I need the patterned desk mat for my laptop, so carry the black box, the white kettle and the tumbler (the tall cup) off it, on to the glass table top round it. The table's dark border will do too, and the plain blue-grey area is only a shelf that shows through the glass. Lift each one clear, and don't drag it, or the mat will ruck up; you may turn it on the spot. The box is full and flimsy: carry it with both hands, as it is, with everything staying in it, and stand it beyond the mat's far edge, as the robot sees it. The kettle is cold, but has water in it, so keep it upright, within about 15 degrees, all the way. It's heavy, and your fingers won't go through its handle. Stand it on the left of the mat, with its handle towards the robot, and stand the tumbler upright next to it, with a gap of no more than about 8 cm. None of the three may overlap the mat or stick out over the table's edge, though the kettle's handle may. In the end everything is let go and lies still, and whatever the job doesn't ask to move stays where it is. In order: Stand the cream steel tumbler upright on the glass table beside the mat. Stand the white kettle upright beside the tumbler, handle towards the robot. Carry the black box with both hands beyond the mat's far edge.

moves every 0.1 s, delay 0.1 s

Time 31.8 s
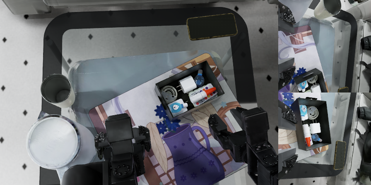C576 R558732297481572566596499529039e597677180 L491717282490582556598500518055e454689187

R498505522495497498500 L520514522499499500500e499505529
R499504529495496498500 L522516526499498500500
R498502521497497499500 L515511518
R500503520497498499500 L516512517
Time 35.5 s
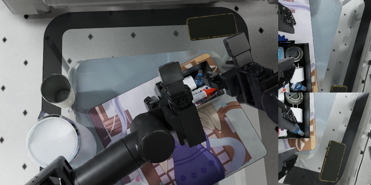C576 R556745328478586546590500543039e600676230 L517745310482587546593499537044e456683234

R501514496 L501513497500500502494
R501511497 L501511498500500502500
R501511499 L501511499
R500512497 L500512499
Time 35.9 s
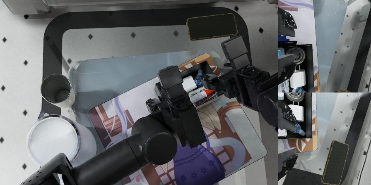C576 R557750328478586545590500543039e600676229 L517750309481587546592500539039e457682236

R500511497 L500510499
R500510497 L500509498500500501500
R500510497 L500508498
R499509497 L500509499500500501500
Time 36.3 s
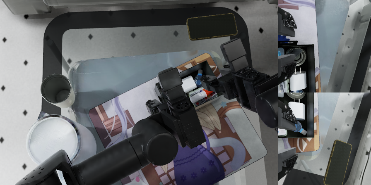C576 R557753328479586545590500543039e599677229 L517754309480587546592500540039e457681237

R499508497 L500508499
R499505498 L500504499
R499503498 L500502499
R499502498
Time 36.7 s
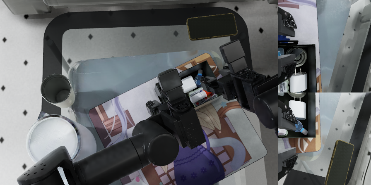C576 R557755327479587545590500543039e599677229 L518755309480587546592500540039e457680239

R499501498
R499501498 L500501499
R499501498 L500501499
R499501498
R499501498
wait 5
R500500500500500500461 L500501499500499500461
R500500500500500500461 L500501499500499500461
R500500500500500500471 L500500500500500500470
